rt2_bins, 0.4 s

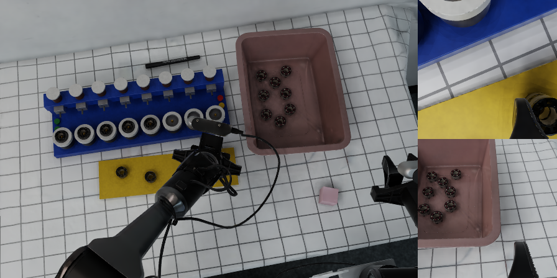R 209 -330 234, 82 -12 -56, -13 -99 1, 37. L 334 -14 45, 33 -17 -93, -45 -89 0, 34. Camera 99 40 953, 29 -6 -95, -21 -98 0

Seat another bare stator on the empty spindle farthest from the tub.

0 128 128 128 128 128 128 159 129 128 144 127 128 128 220
